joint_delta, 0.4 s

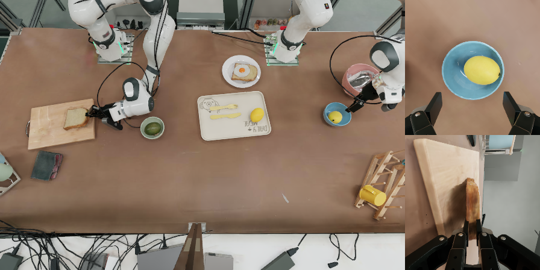R joints -80 -83 118 -131 11 128 23, 439 -566 67, 6 -97 -24, 1 -24 97, 13. L joints 104 1 -76 -139 1 139 -21, 428 744 155, 0 -1 -100, 74 -67 0, 83. Camera 884 8 1035, -33 1 -95, 0 100 1

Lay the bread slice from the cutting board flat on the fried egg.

R502515487490492500494501 L500500500500500500499500
